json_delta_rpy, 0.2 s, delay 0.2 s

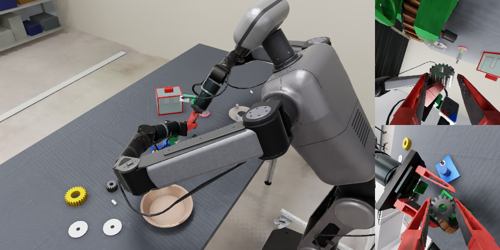R 368 -1 148, 25 57 -78, 28 -82 -50, 42. L 372 7 150, -19 -93 -32, 95 -9 -31, 53. Camera -140 808 906, 42 -66 -63, -84 -54 0

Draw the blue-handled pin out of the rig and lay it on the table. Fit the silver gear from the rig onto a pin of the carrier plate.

{"right": {"position": {"x": -0.3, "y": 0.2, "z": -0.2}, "grip": 0.00}, "left": {"position": {"x": 3.5, "y": 9.8, "z": 5.4}, "grip": 0.62}}
